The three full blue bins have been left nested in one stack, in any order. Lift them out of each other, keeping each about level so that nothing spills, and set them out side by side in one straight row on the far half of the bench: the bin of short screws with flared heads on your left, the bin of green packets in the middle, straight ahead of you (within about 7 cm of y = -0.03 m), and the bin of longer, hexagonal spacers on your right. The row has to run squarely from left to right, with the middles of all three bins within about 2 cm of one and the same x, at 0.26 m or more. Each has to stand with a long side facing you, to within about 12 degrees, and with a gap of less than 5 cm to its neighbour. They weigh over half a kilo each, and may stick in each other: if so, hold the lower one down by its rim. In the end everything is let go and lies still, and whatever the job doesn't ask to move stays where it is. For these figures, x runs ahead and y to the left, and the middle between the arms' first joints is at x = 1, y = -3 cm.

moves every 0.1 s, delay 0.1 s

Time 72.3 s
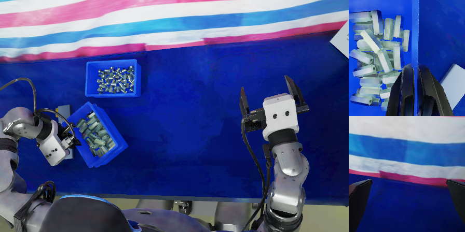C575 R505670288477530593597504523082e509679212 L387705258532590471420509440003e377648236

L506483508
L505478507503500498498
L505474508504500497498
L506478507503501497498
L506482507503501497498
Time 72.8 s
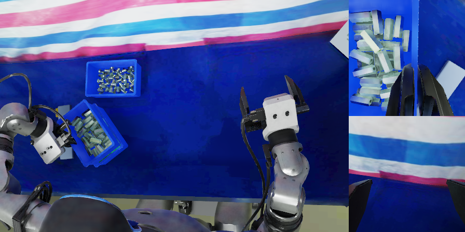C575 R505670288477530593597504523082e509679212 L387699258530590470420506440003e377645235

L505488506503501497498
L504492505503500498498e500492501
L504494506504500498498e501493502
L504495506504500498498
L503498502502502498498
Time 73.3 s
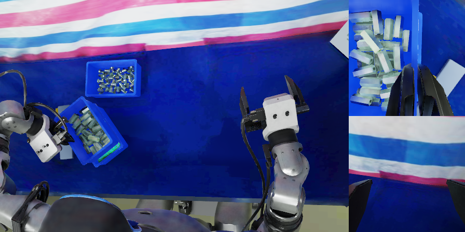C575 R505670288477530593597504523082e509679212 L388695259531590471421508440003e376642235

L502497503502502499498
L503497505503501498498
L504497505503500498498
L503498504
L502499502
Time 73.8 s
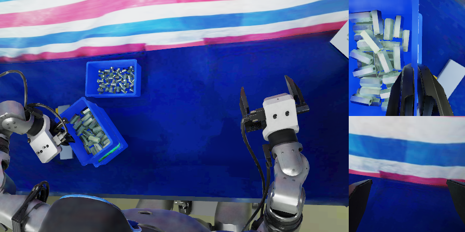C575 R505670288477530593597504523082e509679212 L388695259532590471420509441003e377642235

hold
hold
hold
hold
R507500500 L504500501500499500498
R513500500 L509500503500497500498
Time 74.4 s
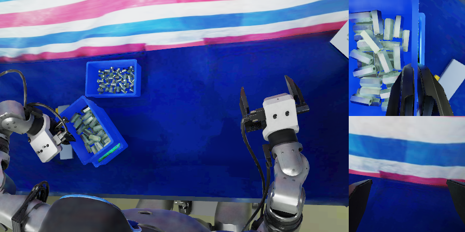C575 R505671288477530593597504523082e510679212 L389695260533590472420511441003e377641235

R529500500 L523500508499494500498
R540499501 L534500512499491500498
R538499501 L549500516500487500498
R529498500 L558500518500485500498
R516498500 L563501520500484500498
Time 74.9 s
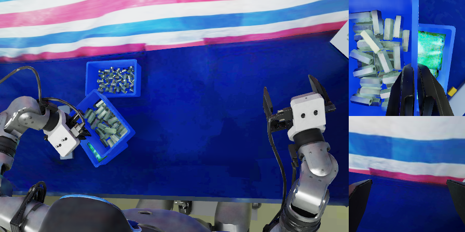C575 R517671288476530592597504524082e514676210 L402695263536590476428510431003e377640236

R509498500 L565500521500483500498
R504498500 L565500521500483500498
R504497500 L564499521500482500498
R504497499 L565498521500482499498
R503497499 L563497522500482500498
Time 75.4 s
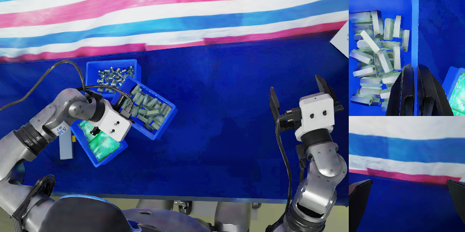C575 R519671287476530592597505524082e515675210 L431696271541590484447509416003e383642245

R502498500 L563496523500482500498
L562496524501482500498e545515533
L561496525502481500498e551516528
L561496527503480499498
L560502529503480499498
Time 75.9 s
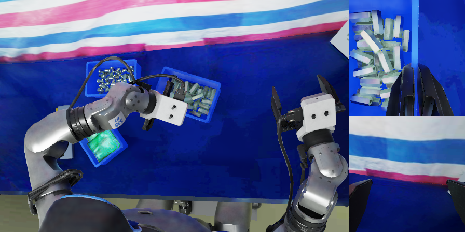C575 R520671287476530593597505523082e516675210 L460697277543590492469506405003e403648258

L559508529503481499498
L553517528504484499498
L545524525504486500498
L530525522505490500498
L518525518505493500498
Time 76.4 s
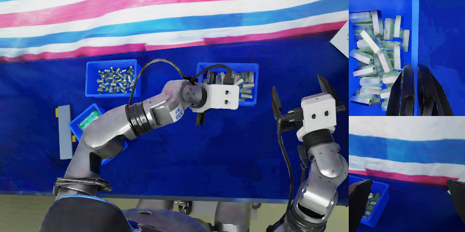C575 R520671287477530593597504523082e516675210 L485706284544590502493505400003e429655259

L507520512504497501498
L504515508504501501498
L504508504504503501498
L503508499503504501498
L500509494501504502498
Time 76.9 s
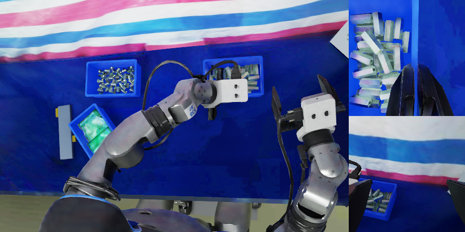C575 R520671287477530593597504523082e516675210 L488713289545589508501509400003e437657255

L498511490501504502498
L498506490500504502524
L497501490499503503524
L498500491499503503516
L501500491499503502500
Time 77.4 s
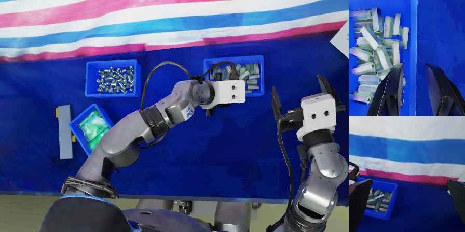C575 R520671287477530593597504523082e516675210 L486713289545589509500511401024e435658256

L503501493499503502500
L502503493499503502500
L501503494499502502500
L503502493499503502500
L502502494499502502500
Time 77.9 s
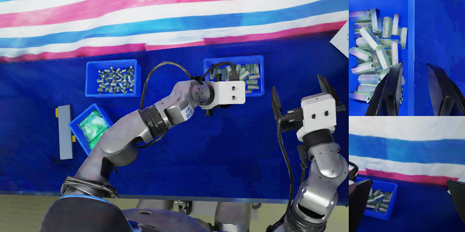C575 R520671287477530593597504523082e516675210 L487713288545589509499510401025e435658256

L500502497
hold
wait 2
L500493502
L500487503
L496474498501502500500
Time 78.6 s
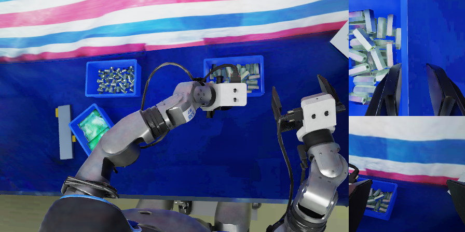C575 R520671287477530593597504523082e516675210 L487712287544590507497509400025e434657256

L491465494500503500500
L478469486499507500500
L471478480498510500500
L456489474498515501500
L446496469498519501500
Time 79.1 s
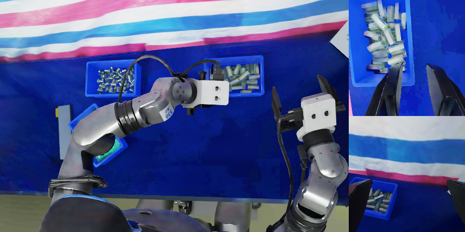C575 R520671287477530593597504523082e516675210 L473701286541591506488512401025e417652260

L438499467498521501500
L439498466499522501500
L441498467500523501500
L440498468501524501500
L439499469501524501500e456491457
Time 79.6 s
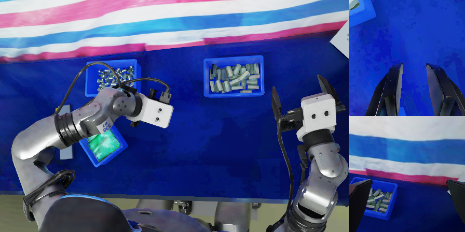C575 R520671287477530593597504523082e516675210 L444701276537593495465509407025e392647253

L437499471501524501500e464491455
L436498474502523501500
L435495478504522501500
L434497477503522501500
L433499476503521500500
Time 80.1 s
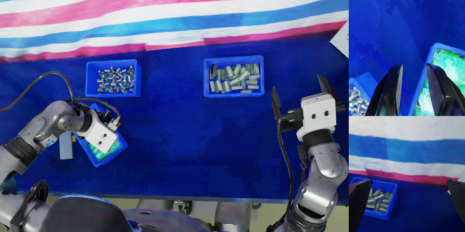C575 R520671287477530593597504523082e516675210 L413701265530594487437509423025e377641235

L440500479502518500500
L447500481502515501500
L463499486501510500500
L472500489500506501500
L485500494
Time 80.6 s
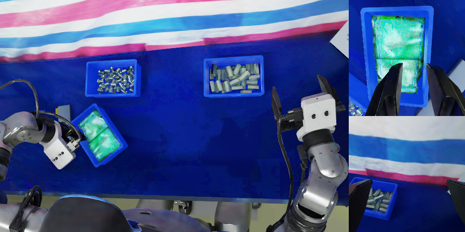C575 R520671287477530593597504523082e516675210 L390701259525595483420511441025e374638230

L492500496
L497500498
L498500498
L498500498
L498500498
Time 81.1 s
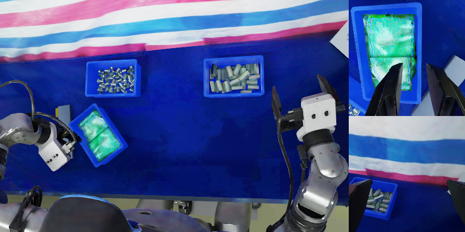C575 R520671287477530593597504523082e516675210 L388701258525595483419511443025e374639230

hold
hold
hold
hold
hold
hold
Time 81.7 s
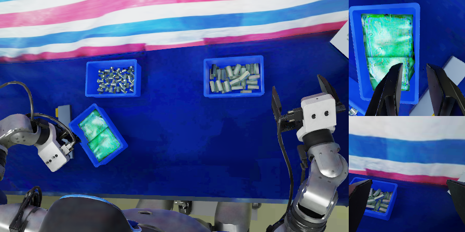C575 R520671287477530593597504523082e516675210 L387701258525595483419510442025e374639230

L500507500
L499514500500499500500
L497523500
L497528501
L497526501
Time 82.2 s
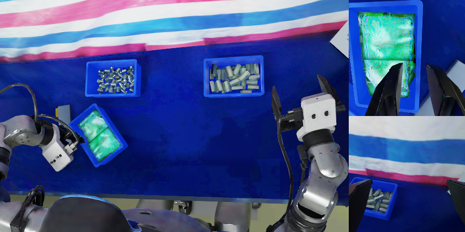C575 R520671287477530593597504523082e516675210 L388707258527595483421512441025e375641231

L496521500
L496514500
L497511500
L497505500500500501475
L498502499499500501475
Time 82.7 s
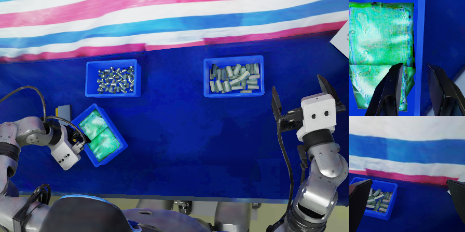C575 R520671287477530593597504523082e516675210 L388713258527595484421512440019e376645233

L498500498499501501488
L501499500
L501495500
L501491500
L502482501
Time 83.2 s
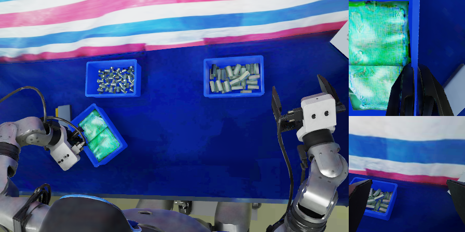C575 R520671287477530593597504523082e516675210 L386713257524595482421509440003e376645233

L504474503
L506468504502501497498
L507466503502501497498
L507471502502501497498
L507476503502501497498
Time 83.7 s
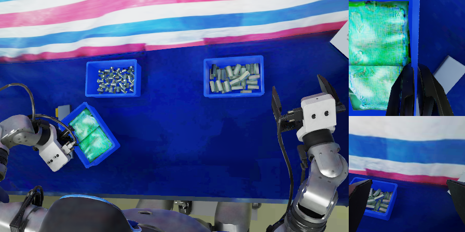C575 R520671287477530593597504523082e516675210 L385702257523596482421508440003e374639230

L506486503501501497498
L505491504501501497498
L504495504502501498498
L504496504502501498498
L505496504503501498498
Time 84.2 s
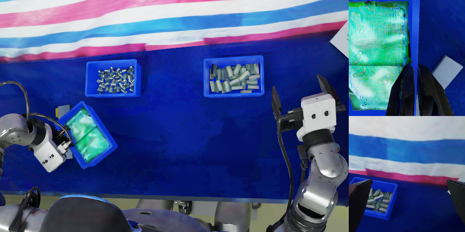C575 R520671287477530593597504523082e516675210 L386698257524595481420508440003e374637229

L504496504503501498498
L503497504
L502498503
L501499502
hold
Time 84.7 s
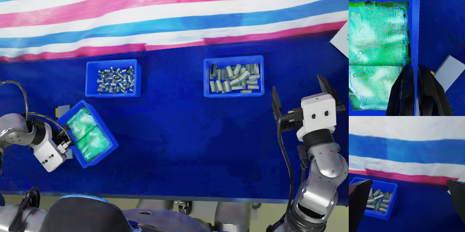C575 R520671287477530593597504523082e516675210 L387697258525595483420510441003e374637229

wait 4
L504497502500498500498
L508494505500496500498
L521494512499490500498
L532496517499486499498
L544499524499480499498
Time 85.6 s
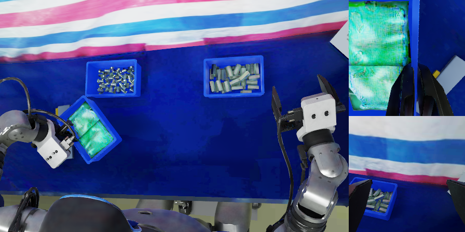C575 R520671287477530593597504523082e516675210 L391696261525596485424510436003e375637229

L553500529500477499498
L557499533500474500498
L557499533500473500498
L555499534500472501498
L554498534500472501498
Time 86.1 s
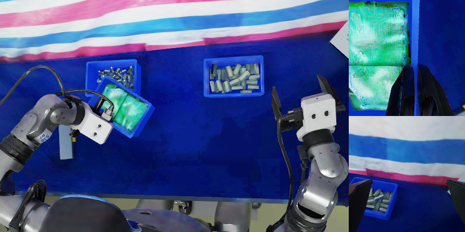C575 R520671287477530593597504523082e516675210 L416696273530595494450510414003e378640238

L552497535500472502498
L550497535501472502498e540518541
L542499533502474502498e541517534
L534499532503477501498
L520506527504483502498
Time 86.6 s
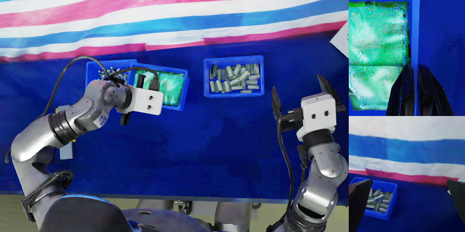C575 R520671287477530593597504523082e516675210 L441698283530595500484505401003e394648254

L512511522504488502498
L505518515504494501498
L502524510504498501498
L500523508505500501498
L502520508505502501498
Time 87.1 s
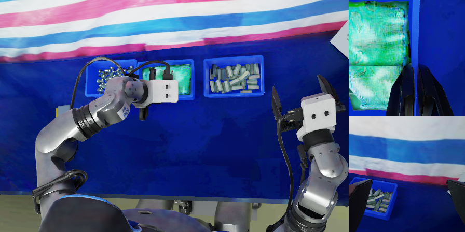C575 R520671287477530593597504523082e516675210 L445707287528596504499505400003e402654257

L503514508505502500498
L502511507505502500498
L502507505504502501498
L501506502502502501498
L501505499
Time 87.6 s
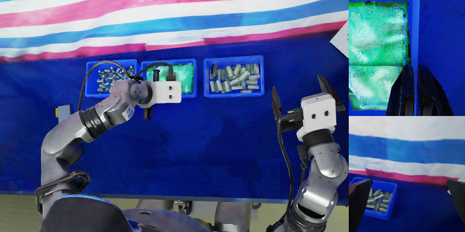C575 R520671287477530593597504523082e516675210 L446713290529595509499509400003e403658256

L500505497
L500503497500502502524
L500501497500502502524
L500501497500502502517
L501501497
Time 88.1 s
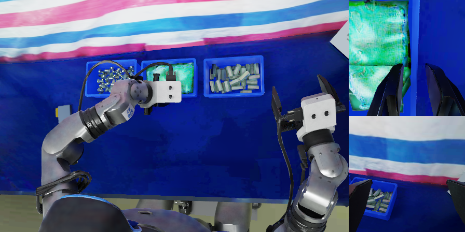C575 R520671287477530593597504523082e516675210 L446713290529595509499510400025e403658256

L500501498
hold
hold
L499501498
L500501498
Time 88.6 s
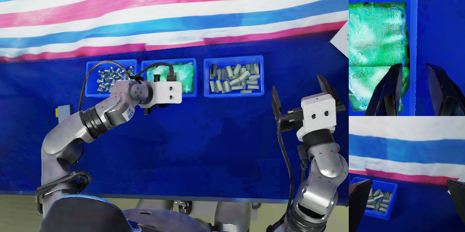C575 R520671287477530593597504523082e516675210 L446713290529595509498510401026e403658256

hold
hold
hold
hold
L500495500
L500489500
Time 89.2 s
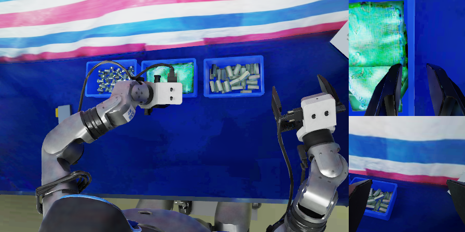C575 R520671287477530593597504523082e516675210 L446713289528596509497510401026e402658256

L497473498
L493459497
L485457490
L479461484
L481473485
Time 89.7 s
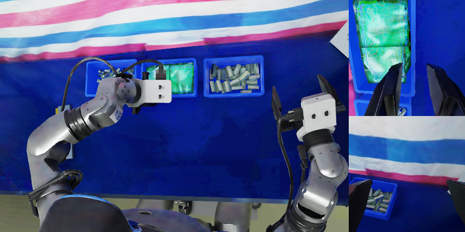C575 R520671287477530593597504523082e516675210 L440701288526596510497511401026e398652256

L489482488
L497491493
L500495498
L501497500
L501498501
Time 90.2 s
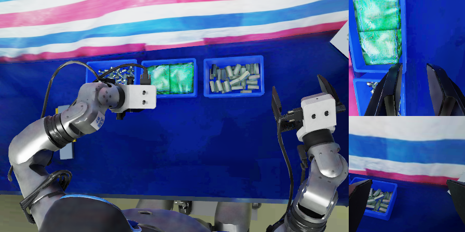C575 R520671287477530593597504523082e516675210 L436695285527596509496511401026e391648253

L501498501
L500498501
L500498501
hold
hold
hold
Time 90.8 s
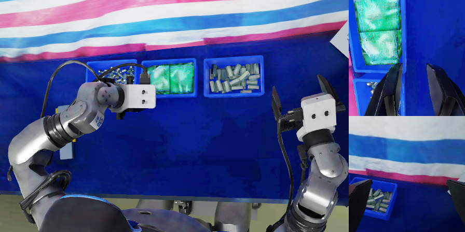C575 R520671287477530593597504523082e516675210 L436695285528596509497510401026e391648253

hold
hold
hold
hold
hold
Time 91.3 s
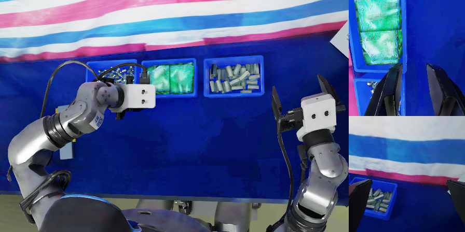C575 R520671287477530593597504523082e516675210 L436695285528596509497510401026e391647253

hold
hold
hold
hold
hold
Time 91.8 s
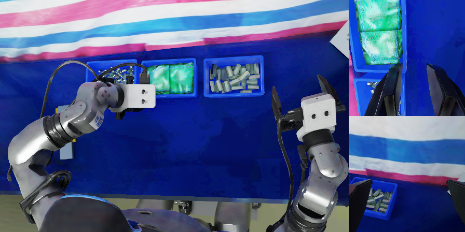C575 R520671287477530593597504523082e516675210 L436695285528596509497510401026e391647253

hold
hold
hold
hold
hold
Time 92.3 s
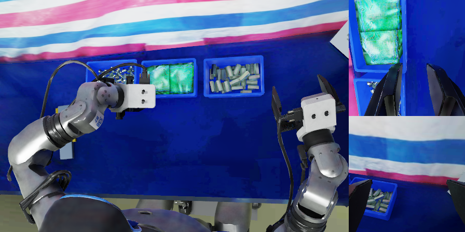C575 R520671287477530593597504523082e516675210 L436695285528596509497510401026e391647253

done
